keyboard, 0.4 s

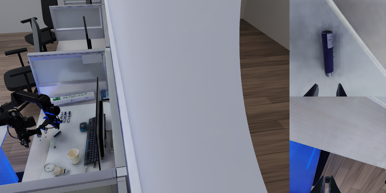R -747 1158 1012, -1 100 -1, 50 -1 -86, 7. L -627 1201 1221, 18 98 -3, -87 17 45, 22. Camera 1305, 0 60 80, 100 0 0

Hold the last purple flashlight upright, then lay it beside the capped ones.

R> x7 L> d5 f20 s6 e2
